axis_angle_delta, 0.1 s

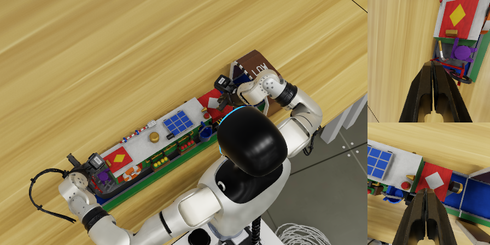R 271 -170 147, 55 17 -82, 29 -96 0, 0. L 325 253 163, 48 -42 -77, -88 -18 -44, 0. Camera -308 417 1554, 37 -29 -88, -62 -79 0

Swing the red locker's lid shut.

right position: -0.1 2.1 -0.1; rotation: 0.05 0.04 1.00 9.8
left position: 0.1 1.0 -1.8; rotation: 0.96 0.07 -0.28 10.1
